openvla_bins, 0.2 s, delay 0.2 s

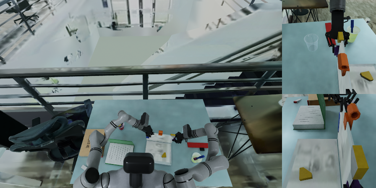R 274 370 1111, -62 41 67, 14 -78 61, 22. L 93 313 1069, 68 53 51, -14 78 -61, 3. Camera 1233, -3 -62 -78

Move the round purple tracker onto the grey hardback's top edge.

124 127 129 128 128 128 0 127 128 128 128 128 128 0
